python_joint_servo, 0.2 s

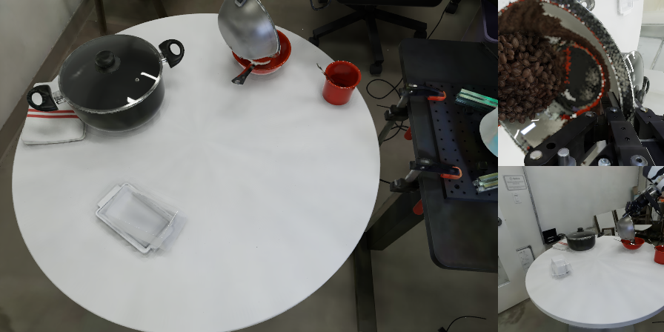R joints -76 40 45 -114 42 146 -28, 601 -252 235, 57 52 -64, 47 43 77, 10. Camera 539 467 814, 3 -46 -89, -100 -7 1
arm.servo_j([-1.335, 0.695, 0.787, -1.994, 0.740, 2.542, -0.491])
arm.gripper.move(0.010)

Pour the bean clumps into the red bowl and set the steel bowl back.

arm.servo_j([-1.436, 0.774, 0.832, -1.965, 0.793, 2.446, -0.601])
arm.gripper.move(0.000)
